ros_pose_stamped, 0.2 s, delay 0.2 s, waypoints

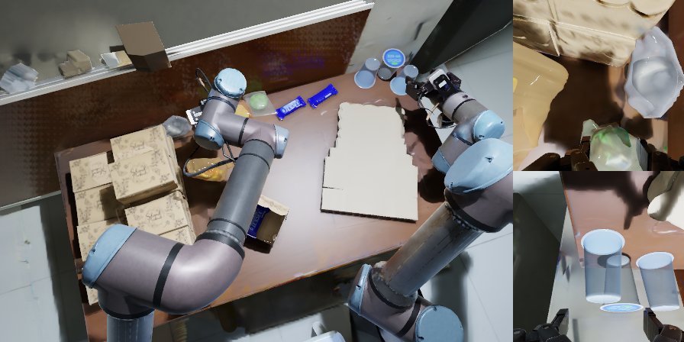R 667 -600 123, 87 0 -50, -1 100 0, 79. L 716 75 48, 10 29 -95, 98 13 14, 51. Camera 215 66 1146, 28 -9 -95, -30 -96 0
right_pose: {position: {x: 0.6669, y: -0.5997, z: 0.1233}, orientation: {x: -0.002, y: 0.866, z: 0.002, w: 0.500}}
right_gripper: {position: 0.0793}
left_pose: {position: {x: 0.7158, y: 0.0748, z: 0.0482}, orientation: {x: -0.644, y: -0.749, z: -0.145, w: 0.058}}
left_gripper: {position: 0.0514}

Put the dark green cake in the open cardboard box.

right_pose: {position: {x: 0.6669, y: -0.5997, z: 0.1231}, orientation: {x: 0.000, y: 0.866, z: 0.001, w: 0.501}}
right_gripper: {position: 0.0795}
left_pose: {position: {x: 0.7158, y: 0.0748, z: 0.0481}, orientation: {x: -0.645, y: -0.748, z: -0.144, w: 0.059}}
left_gripper: {position: 0.0517}
